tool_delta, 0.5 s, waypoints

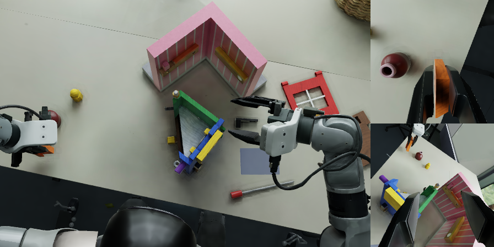R 89 671 187, -90 34 27, 5 -54 84, 50. L -309 860 173, 30 95 1, 6 -1 -100, 13. Camera 936, 0 97 25, 100 0 0

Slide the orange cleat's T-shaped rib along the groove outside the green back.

R514503504496484441499 L626503465530550536487
